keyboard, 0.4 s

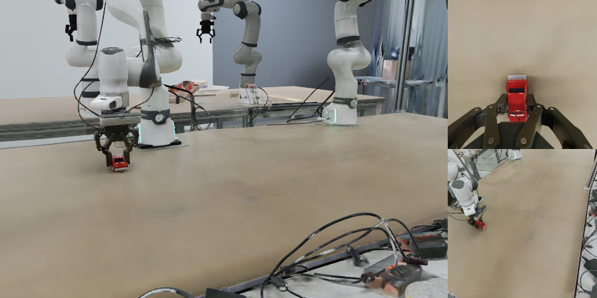R -351 355 1204, -3 100 5, -89 0 -46, 39. Camera 376, 0 25 97, 100 0 0

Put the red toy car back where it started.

> d2 r15 x39
